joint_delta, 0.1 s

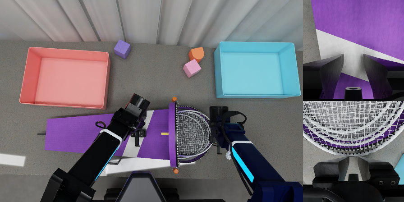R joints -2 113 58 -30 20 87, 325 -305 63, 3 -29 -96, 100 2 3, 18. L joints -29 125 83 -39 12 -120, 351 6 91, 0 -25 -97, -100 0 1, 31. Camera 307 -1 897, 17 -3 -98, 1 -100 3

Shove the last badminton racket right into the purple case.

R535500500474495546501 L498515497518496501501
